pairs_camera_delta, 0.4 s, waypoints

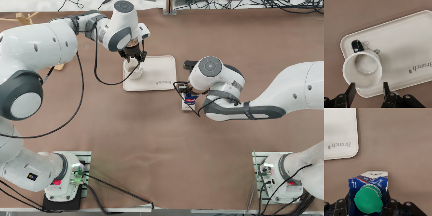R 139 -71 959, -4 16 99, 100 6 3, 53. L -143 -237 1029, -3 34 94, 97 22 -5, 50. Camera 1052, -1 -32 -95

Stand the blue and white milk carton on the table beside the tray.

R: position x=+8 y=+7 z=+0 rotation rx=+0.4 ry=-0.6 rz=+0.2 grip=-40 | L: position x=+15 y=-3 z=+12 rotation rx=+1.6 ry=-0.7 rz=+0.4
